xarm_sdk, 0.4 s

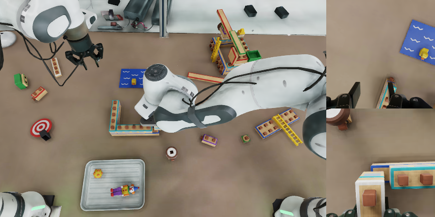R 381 24 69, 0 1 -100, -2 100 1, 32. L 542 300 245, 0 0 -100, 35 -94 0, 44. Camera 11 -1 904, 45 0 -89, 2 -100 1
right.set_servo_cartesian([381.2, 24.4, 68.8, 179.3, 0.0, -178.6])
right.set_gripper_position(312)
left.set_servo_cartesian([541.9, 299.8, 244.6, -179.8, -0.1, 20.5])
left.set_gripper_position(429)

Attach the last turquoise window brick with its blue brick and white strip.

right.set_servo_cartesian([373.0, 34.8, 69.1, 179.7, 0.9, -177.9])
right.set_gripper_position(0)
left.set_servo_cartesian([541.8, 299.8, 244.6, -179.9, -0.1, 20.5])
left.set_gripper_position(428)
